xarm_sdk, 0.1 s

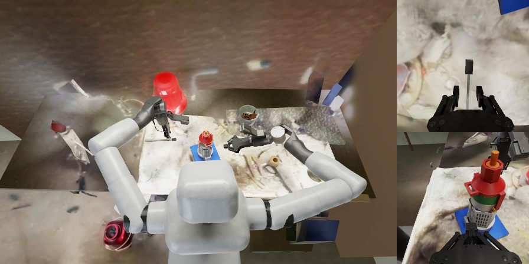R 360 -113 191, 4 90 -42, 100 -4 0, 0. L 508 188 72, 1 -9 -100, -100 -1 0, 30. Camera -124 25 1135, 52 -1 -86, -3 -100 -1
right.set_servo_cartesian([359.8, -113.1, 190.6, 179.6, -64.9, 88.1])
right.set_gripper_position(0)
left.set_servo_cartesian([507.9, 188.5, 71.8, -179.8, -4.9, -89.3])
left.set_gripper_position(349)

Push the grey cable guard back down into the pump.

left.set_servo_cartesian([505.6, 172.4, 50.8, -180.1, -5.0, -89.4])
left.set_gripper_position(352)
